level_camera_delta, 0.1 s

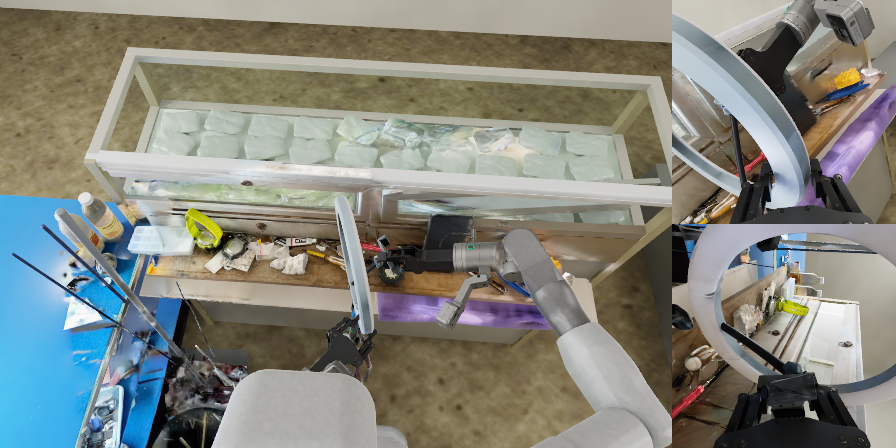R 100 938 418, -93 34 13, -35 -94 -1, 34. L 53 979 292, 68 4 73, 68 33 -65, 36. Camera 1115, 0 88 47, 100 0 0

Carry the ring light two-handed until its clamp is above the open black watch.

R506497502500501502466 L509496499501500499464
